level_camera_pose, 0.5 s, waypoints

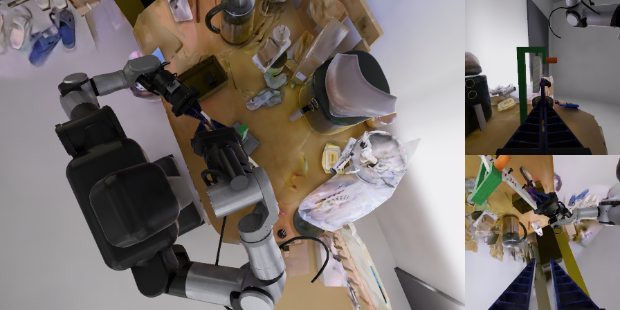R -63 821 136, -28 79 55, -96 -20 -20, 25. L -96 1078 196, 70 -26 -67, -69 0 -72, 5. Camera 1347, 1 100 6, 100 -1 0
R484705284472579555404480480025 L476769299570474433431500428005

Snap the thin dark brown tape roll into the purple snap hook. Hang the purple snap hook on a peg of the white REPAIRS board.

L477773299570474433431500428000
